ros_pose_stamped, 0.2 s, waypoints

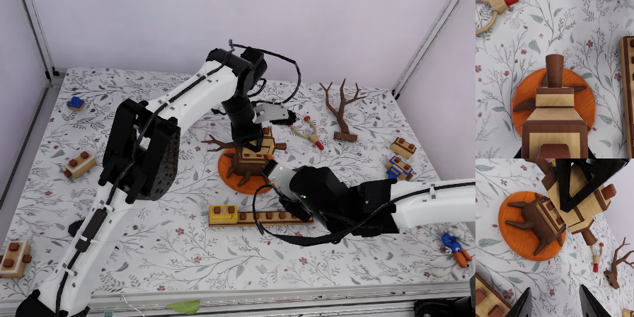R 289 -48 105, 80 14 -58, 55 -55 63, 49. L 403 18 106, -2 -47 -88, -100 2 1, 31. Camera -122 206 699, 62 -18 -77, -10 -98 15
right_pose: {position: {x: 0.2885, y: -0.0480, z: 0.1055}, orientation: {x: 0.768, y: 0.449, z: 0.429, w: 0.158}}
right_gripper: {position: 0.0490}
left_pose: {position: {x: 0.4025, y: 0.0183, z: 0.1056}, orientation: {x: 0.680, y: -0.692, z: 0.166, w: 0.176}}
left_gripper: {position: 0.0311}

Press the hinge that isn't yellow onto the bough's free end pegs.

right_pose: {position: {x: 0.2881, y: -0.0441, z: 0.1035}, orientation: {x: 0.768, y: 0.450, z: 0.430, w: 0.153}}
right_gripper: {position: 0.0497}
left_pose: {position: {x: 0.4035, y: 0.0178, z: 0.1037}, orientation: {x: 0.683, y: -0.690, z: 0.161, w: 0.175}}
left_gripper: {position: 0.0189}
